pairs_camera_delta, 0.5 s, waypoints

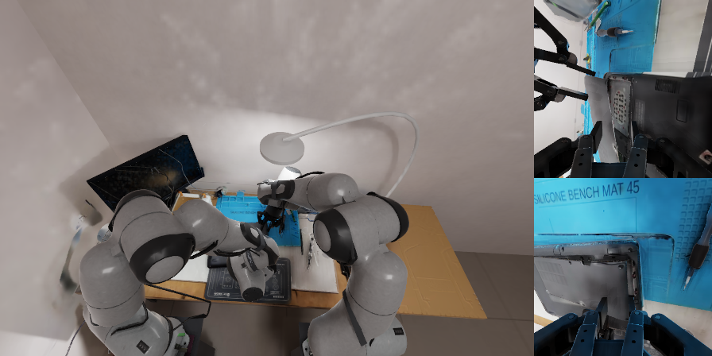R -8 243 1108, -32 79 51, 94 24 22, 31. L -63 302 1090, -5 -23 97, 5 97 23, 42. Camera 1086, 3 -65 -76

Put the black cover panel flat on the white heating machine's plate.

R: position x=-19 y=-3 z=-15 rotation rx=-0.3 ry=-2.5 rz=+0.2 grip=-1 | L: position x=-11 y=-22 z=+22 rotation rx=-0.9 ry=+5.5 rz=-5.6 grip=-6
